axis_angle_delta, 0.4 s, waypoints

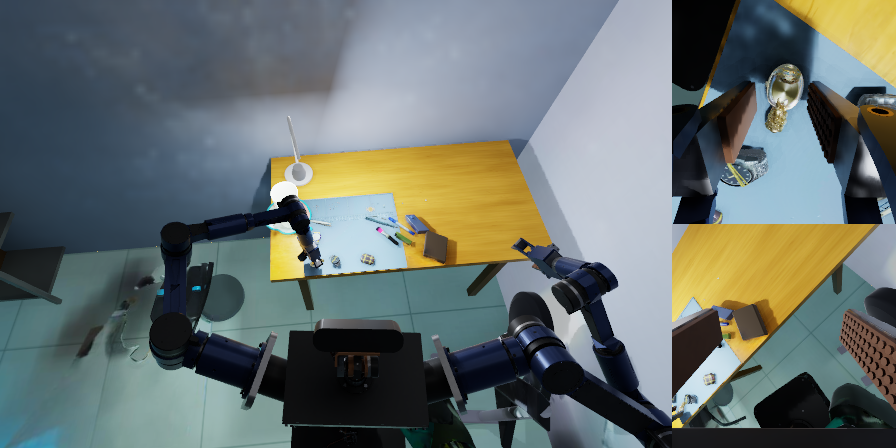R 318 -513 339, 54 0 -84, -56 -74 -36, 75. L 426 142 29, 4 -7 -100, 80 60 -1, 35. Camera -151 23 1332, 50 3 -87, 2 -100 -2

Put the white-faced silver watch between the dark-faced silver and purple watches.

right position: 0.0 0.0 0.0
left position: 2.5 1.0 4.4; rotation: -0.50 -0.85 0.15 5.0; gripper: 5.6
